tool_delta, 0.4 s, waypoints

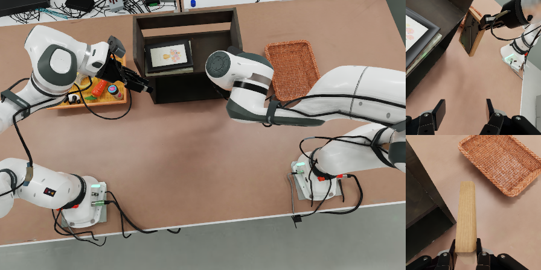R 129 843 476, 29 90 33, 83 -6 -56, 29. L -203 749 422, 74 67 -5, 41 -51 -76, 60. Camera 1113, -1 95 31, 100 1 0

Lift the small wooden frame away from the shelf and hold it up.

R479487478490485517471 L509532554491513516499
